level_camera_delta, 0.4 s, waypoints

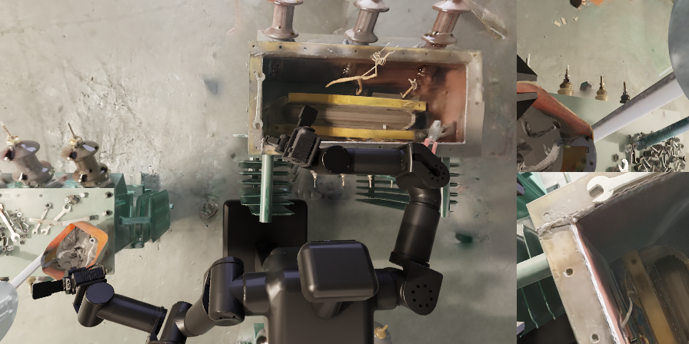R 163 928 92, -10 99 3, 91 10 -40, 106. L -614 1062 -389, -68 69 -26, -17 20 97, 12. Camera 1209, 9 100 1, 100 -9 0

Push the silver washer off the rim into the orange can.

R500500500500500500501 L481529481499498500488
